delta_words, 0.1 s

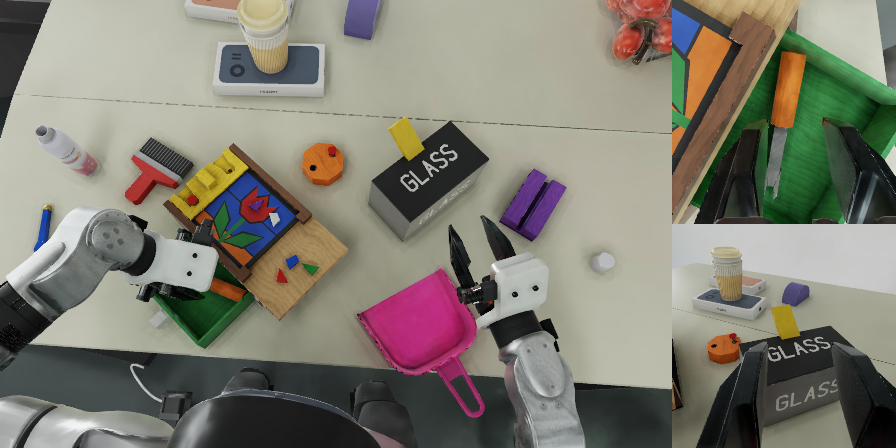R 151 547 196, -31 5 95, 95 -4 31, 33. L -173 656 160, 44 90 -7, -23 4 -97, 30. Camera 728, 0 94 35, 100 0 0

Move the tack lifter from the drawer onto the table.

R right 0 tipaway 0 open 1 L left 3 down 2 near 5 cw 15 tipleft 3 open 1
